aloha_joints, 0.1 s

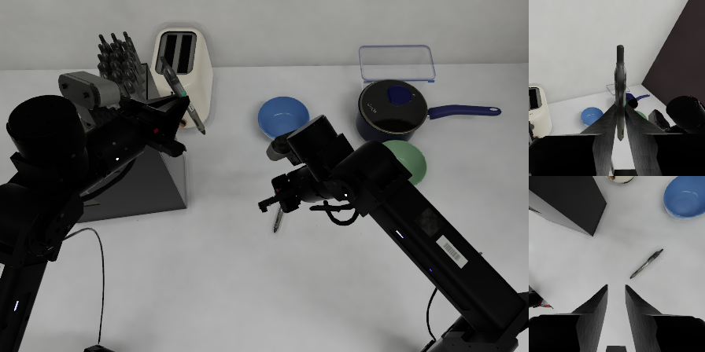R joints 40 97 107 -70 -7 15, 301 -27 229, 27 42 -87, 49 -83 -26, 21. L joints -20 74 99 -37 20 -14, 339 118 447, 74 -64 -22, -56 -76 33, 9. Camera 0 0 902, 44 1 -90, 0 -100 -1
[-0.346, 1.298, 1.733, -0.645, 0.355, -0.250, 0.10, 0.700, 1.686, 1.875, -1.222, -0.116, 0.253, 0.24]

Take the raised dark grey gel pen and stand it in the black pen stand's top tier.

[-0.207, 1.302, 1.777, -0.716, 0.489, -0.102, 0.00, 0.696, 1.776, 1.892, -1.260, -0.079, 0.404, 0.25]
